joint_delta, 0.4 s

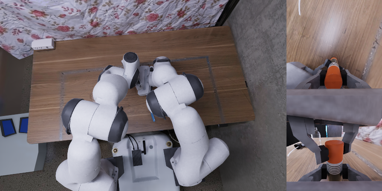R joints 25 44 -17 -121 111 103 -114, 526 -12 49, 20 94 -29, 98 -21 0, 26. L joints -31 30 5 -119 -5 148 -87, 527 -11 91, 0 0 -100, 95 32 0, 26. Camera 75 -7 1195, 29 -4 -96, -15 -99 0

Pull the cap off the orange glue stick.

R501499499499500498500496 L497479503495503484497495
